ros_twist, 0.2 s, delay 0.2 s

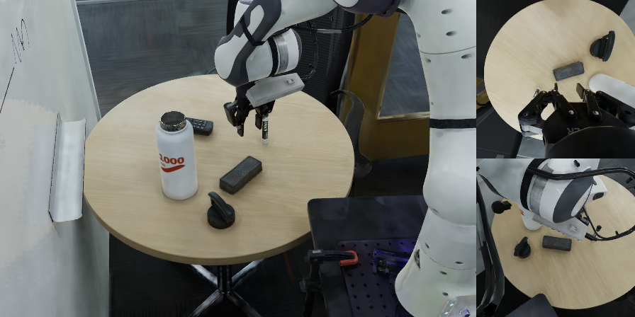R 480 315 153, 0 3 -100, -49 87 2, 50. Camera -588 398 1010, 74 -4 -67, -6 -100 -1

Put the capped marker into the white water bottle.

twist: {linear: {x: 0.161, y: -0.073, z: 0.051}, angular: {x: 0.00, y: 0.00, z: 0.00}}
gripper: {position: 0.050}
